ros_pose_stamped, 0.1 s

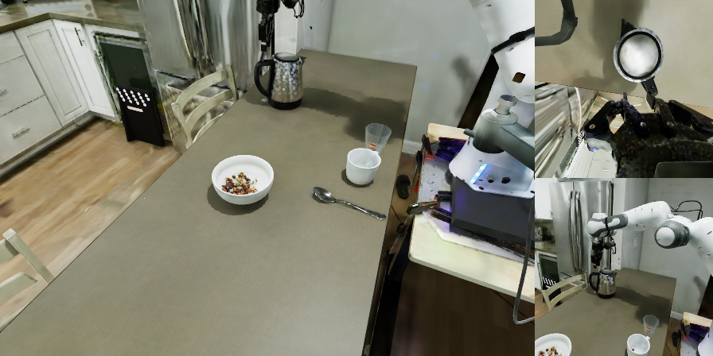R 751 -143 212, 4 0 -100, -20 98 -1, 48. Camera 264 915 620, 31 -68 -67, -91 -41 0
pose: {position: {x: 0.7515, y: -0.1429, z: 0.2124}, orientation: {x: -0.101, y: 0.995, z: -0.001, w: 0.021}}
gripper: {position: 0.0477}

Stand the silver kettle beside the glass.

pose: {position: {x: 0.7400, y: -0.1264, z: 0.2093}, orientation: {x: -0.217, y: 0.976, z: -0.003, w: 0.009}}
gripper: {position: 0.0483}
